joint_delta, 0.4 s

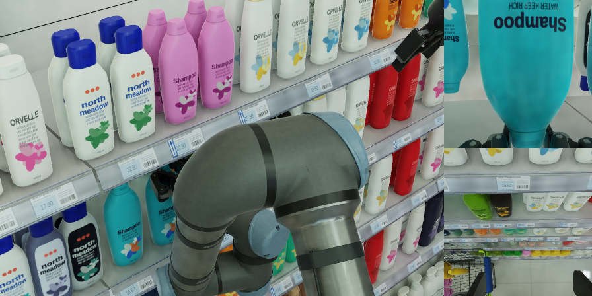R joints -72 -54 -112 -77 82 16, 377 -363 410, 47 0 -88, 0 -100 0, 87. L joints -111 -137 -109 66 117 180, 657 39 197, 99 10 1, -10 99 -1, 34. Camera -234 593 941, 64 -52 -56, -63 -78 0

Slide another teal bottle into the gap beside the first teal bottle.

L496506484506501501523
